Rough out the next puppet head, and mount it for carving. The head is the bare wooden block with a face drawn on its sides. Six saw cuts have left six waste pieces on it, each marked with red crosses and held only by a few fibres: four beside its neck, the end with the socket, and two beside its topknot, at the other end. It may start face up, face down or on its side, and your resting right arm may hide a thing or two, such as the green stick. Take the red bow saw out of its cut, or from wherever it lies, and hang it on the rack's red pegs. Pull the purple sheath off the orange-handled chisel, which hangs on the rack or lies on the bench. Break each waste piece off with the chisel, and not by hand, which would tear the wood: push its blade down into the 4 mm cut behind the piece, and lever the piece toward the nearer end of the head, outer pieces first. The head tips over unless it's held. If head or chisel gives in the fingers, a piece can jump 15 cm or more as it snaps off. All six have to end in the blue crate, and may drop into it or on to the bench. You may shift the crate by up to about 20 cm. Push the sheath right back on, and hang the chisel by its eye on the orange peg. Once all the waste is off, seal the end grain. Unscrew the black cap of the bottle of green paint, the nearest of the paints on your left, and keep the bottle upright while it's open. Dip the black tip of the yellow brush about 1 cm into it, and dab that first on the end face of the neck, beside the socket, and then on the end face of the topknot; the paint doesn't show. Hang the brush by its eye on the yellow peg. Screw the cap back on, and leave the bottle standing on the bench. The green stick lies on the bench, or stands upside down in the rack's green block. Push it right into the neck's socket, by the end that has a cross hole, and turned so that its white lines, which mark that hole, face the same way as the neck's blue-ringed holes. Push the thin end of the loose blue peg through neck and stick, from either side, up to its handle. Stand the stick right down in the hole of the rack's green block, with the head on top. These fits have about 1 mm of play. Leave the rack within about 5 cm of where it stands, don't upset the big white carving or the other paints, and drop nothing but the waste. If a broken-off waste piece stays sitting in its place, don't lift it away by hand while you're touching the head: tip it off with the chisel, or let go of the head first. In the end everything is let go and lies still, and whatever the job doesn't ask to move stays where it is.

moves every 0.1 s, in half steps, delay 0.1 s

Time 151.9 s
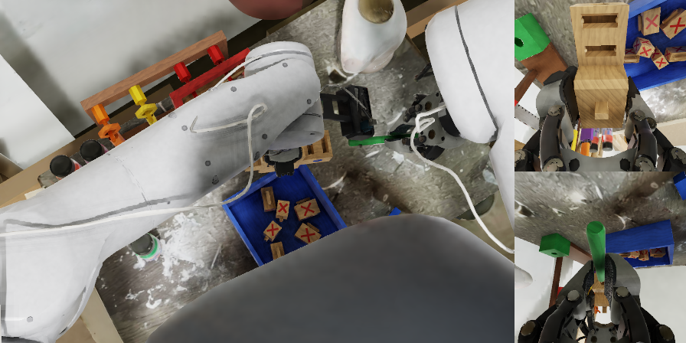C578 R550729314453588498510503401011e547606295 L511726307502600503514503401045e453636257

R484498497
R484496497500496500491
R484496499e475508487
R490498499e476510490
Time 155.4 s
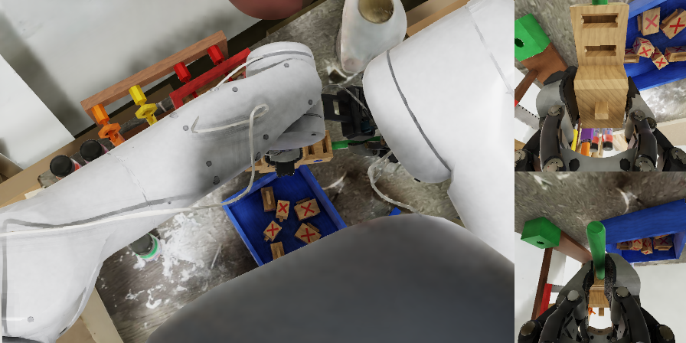C578 R537728312453588496514503401011e537605289 L511726307502600503514503401045e453636257

R486498497
R487498495
R486498497e510486501
R492498497e516486503
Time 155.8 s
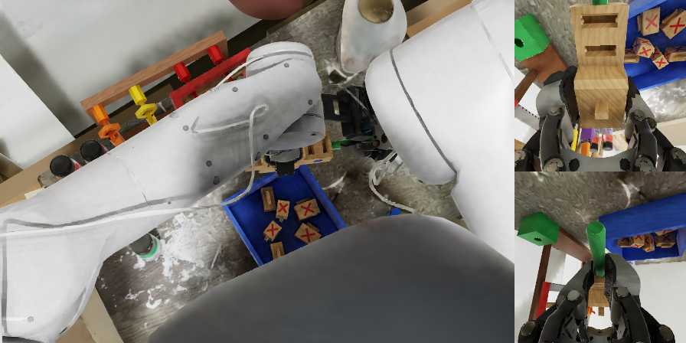C578 R534728311453588496514503401011e537604288 L511726307502600503514503401045e453636257

R492498497
R494498498
R494498498
R494498498
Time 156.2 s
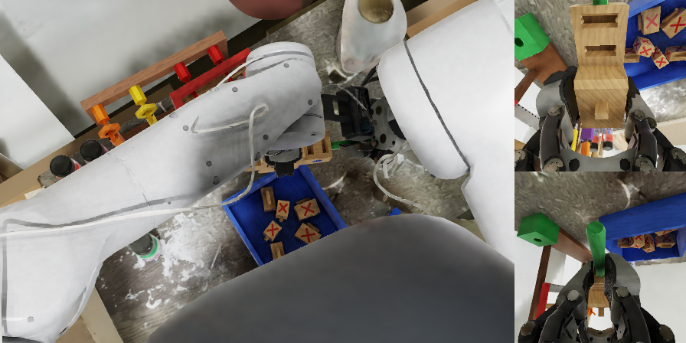C578 R534728311453588496514503401011e539602289 L510726307502600503514503401045e453636257

R494498498
R494498498
R494498498
R494498498
R494498498
R494498498
R494498498
R494498498
R494498498
R494498498499500502523
R494498498499500502523
R499500497500500500517
R506502502
R506502502
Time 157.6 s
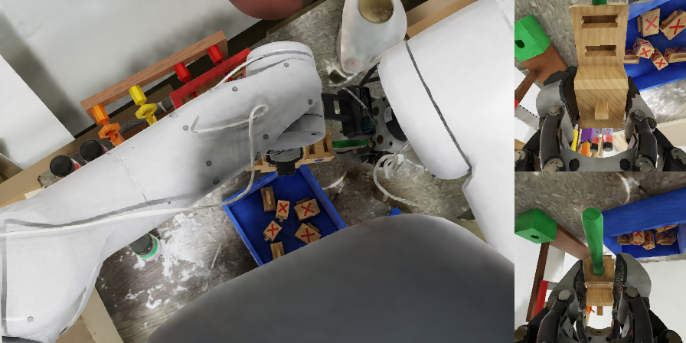C578 R533728311452588496514503401032e539602289 L511726308502600503514503401045e453636257

R505502504
R505502504
R518478504
R532454505
R551454498501488496500
R561468487502474494500
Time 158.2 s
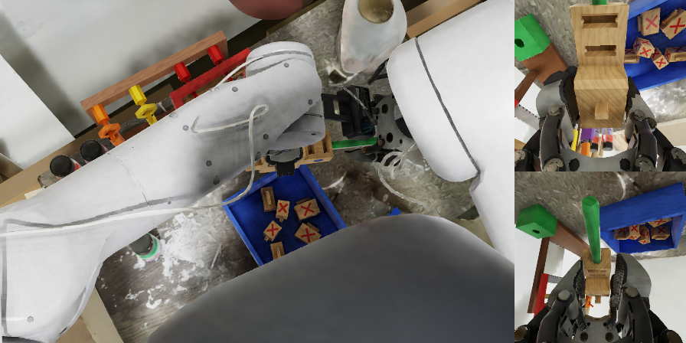C578 R536722310452588494517502401032e539600287 L511726307502600503514503401045e453636257

R563490481504468495500 L490500499500486500490
R562508474503466492500 L478502497498472499490
R558536465503464486500e432598481 L473502493498468499490
R551548467502464488500 L475502494498468499490
